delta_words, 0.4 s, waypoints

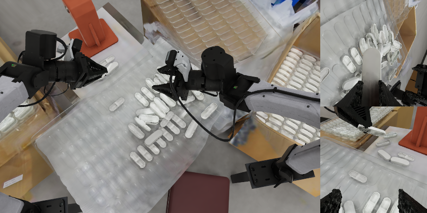R -3 646 317, -92 35 20, 25 12 96, 60. L -174 654 345, 74 60 30, 57 -80 18, 18. Camera 830, 0 94 34, 100 0 0

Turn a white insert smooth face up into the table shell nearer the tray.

R right 36 down 29 near 9 tipaway 2 ccw 12 tipright 20 close 8 L left 55 down 46 away 20 tipaway 3 cw 1 tipleft 24 close 4
